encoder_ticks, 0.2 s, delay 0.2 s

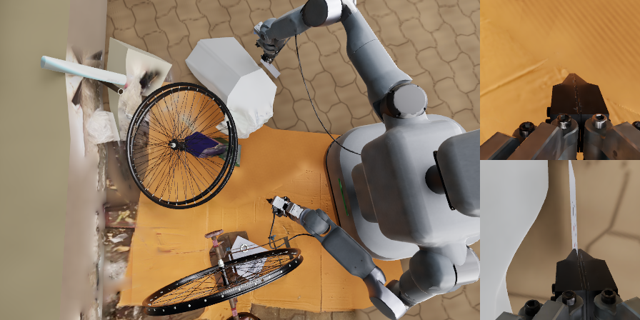R joints -160 -16 53 60 166 -31 13, 203 -698 111, -9 -4 -100, -87 -48 9, 1. L joints 59 -63 29 -95 -31 32 -19, 346 -50 83, 49 -42 -76, -65 -76 0, 0. Camera 484 -5 1532, -3 -17 -98, -98 19 0
231,1862,2651,2731,3934,1699,2195,1,2722,1328,2382,964,1693,2408,1832,0

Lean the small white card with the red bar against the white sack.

205,1851,2674,2719,3943,1700,2198,0,2722,1328,2382,964,1693,2408,1832,0
